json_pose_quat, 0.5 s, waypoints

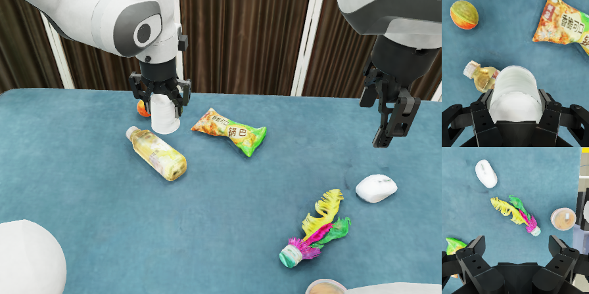R 332 -246 323, 2 -1 -100, -100 -1 -2, 85. L 542 136 145, 1 0 -100, -14 -99 0, 59. Camera -99 -26 695, 69 3 -72, 6 -100 2
{"right": {"position": [0.332, -0.246, 0.323], "rotation": [0.003, -0.711, 0.703, -0.009], "gripper": 0.085}, "left": {"position": [0.542, 0.136, 0.145], "rotation": [0.001, -0.998, 0.069, -0.006], "gripper": 0.059}}

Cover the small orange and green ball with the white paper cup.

{"left": {"position": [0.603, 0.169, 0.139], "rotation": [0.000, -0.996, 0.086, 0.000]}}
